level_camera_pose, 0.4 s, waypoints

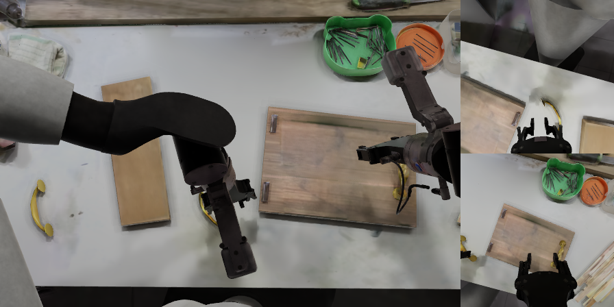R 235 714 201, -10 94 33, 96 1 27, 51. L -18 799 117, 14 98 -16, -95 9 -31, 24. Camera 866, -3 97 26, 100 3 0
R559679300490594533596501527051 L495700279514598484405509469024

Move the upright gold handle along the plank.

L484704273536591482426516435025
